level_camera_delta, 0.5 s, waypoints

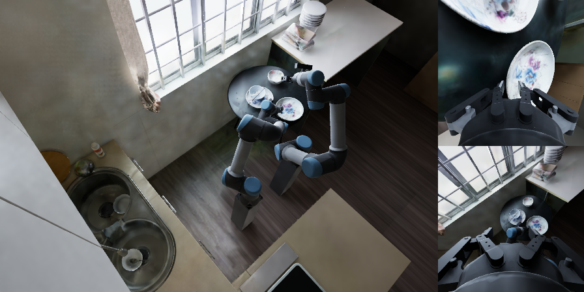R 432 1240 1140, -21 75 63, 97 22 6, 85. L 499 1796 1298, 51 81 31, 69 -59 42, 34. Camera 1886, 1 87 49, 100 -2 0

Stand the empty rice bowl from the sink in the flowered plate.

R500500500500500500500 L410362397501507500501
